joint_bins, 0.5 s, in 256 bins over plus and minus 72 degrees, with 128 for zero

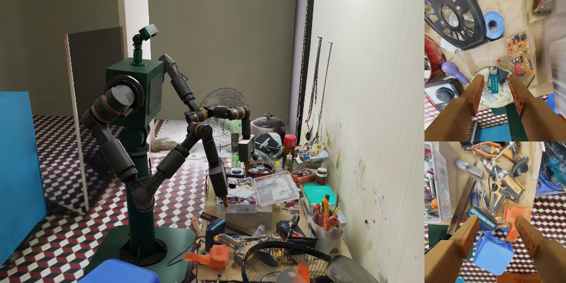R joints 137 -65 59 108 39 -114 -146, 436 -438 217, 26 3 -97, 12 -99 0, 39. L joints -134 -117 140 -59 -12 99 -42, 509 37 145, 6 -3 -100, -25 -97 1, 27. Camera 525 -1776 939, -10 93 -34, 99 10 0

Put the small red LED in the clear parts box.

128 128 128 128 128 128 128 140 131 127 130 139 130 116 131 95
